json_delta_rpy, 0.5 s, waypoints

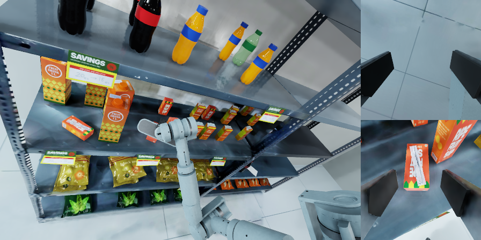R 663 -436 61, 46 -47 -75, -70 -71 1, 65. L 317 418 -361, 24 3 -97, 0 -100 -3, 88. Base. Head -42 52. Camera 333 -26 614, 42 -66 -62, -52 -74 43

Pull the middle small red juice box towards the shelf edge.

{"right": {"position": {"x": 16.6, "y": -6.5, "z": -31.5}, "rotation": {"roll": 0.1, "pitch": -0.3, "yaw": -0.6}}, "left": {"rotation": {"roll": 0.0, "pitch": 0.0, "yaw": -0.1}, "grip": 0.99}}
